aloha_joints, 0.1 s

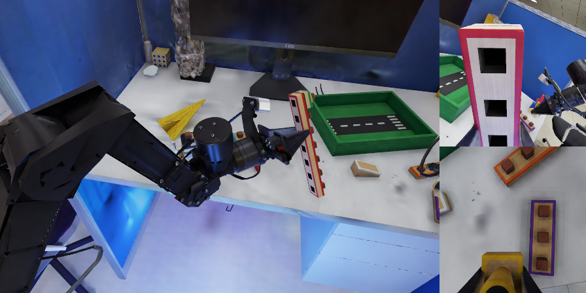R joints -42 81 48 -30 -15 -10, 277 -474 85, 48 -8 -87, -40 -90 -14, 31. L joints -46 126 64 72 21 -30, 343 -159 179, 36 -92 16, -84 -25 49, 31. Camera -57 8 536, 71 -2 -71, 0 -100 3
[-0.808, 2.206, 1.125, 1.249, 0.365, -0.528, 0.36, -0.732, 1.405, 0.843, -0.530, -0.265, -0.182, 0.35]

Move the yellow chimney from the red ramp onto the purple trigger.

[-0.808, 2.206, 1.125, 1.249, 0.365, -0.528, 0.00, -0.759, 1.380, 0.766, -0.418, -0.186, -0.207, 0.00]
